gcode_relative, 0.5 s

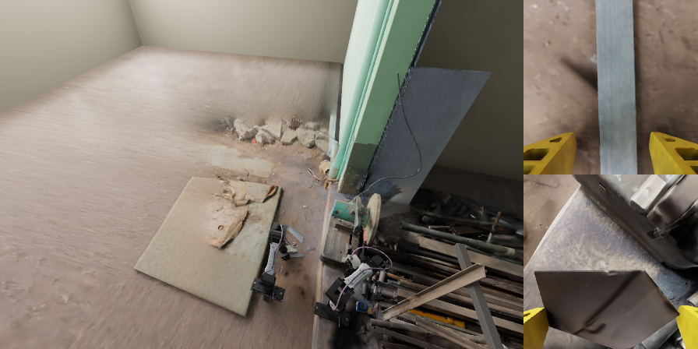R 214 -260 311, 31 27 -91, 69 -72 2, 86. L 349 160 10, 19 -41 -89, -92 -40 -2, 48. Camera -610 5 1739, 68 26 -68, 36 -93 0

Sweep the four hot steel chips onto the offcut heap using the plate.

T1 G91 G1 X-7.6 Y56.5 Z-3.7 A-2.6 B2.5 C-1.2 S69.6
T2 G91 G1 X-0.9 Y1.0 Z7.4 A0.0 B0.0 C0.0 S48.3
